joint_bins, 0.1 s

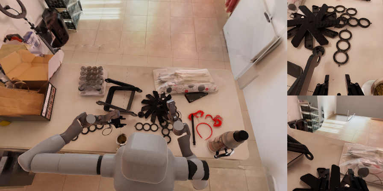R joints -13 20 -14 -122 11 27 1, 469 -113 155, 89 37 -26, 39 -92 2, 41. L joints -29 91 58 -126 -47 9 -36, 292 154 128, 16 -75 -64, -98 -21 0, 34. Camera -19 -2 1242, 42 2 -91, 5 -100 0

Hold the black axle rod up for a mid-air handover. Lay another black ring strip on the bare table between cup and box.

113 127 138 126 129 116 123 151 125 107 128 122 134 153 138 125
